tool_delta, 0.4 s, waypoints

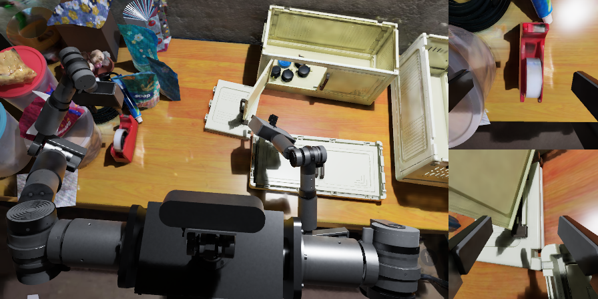R 154 1126 544, -25 65 72, 84 52 -17, 55. L -387 1028 530, 1 100 -1, 100 -1 -8, 80. Camera 1236, 2 93 35, 100 -2 0

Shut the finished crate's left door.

R476491480501499502499 L500500500
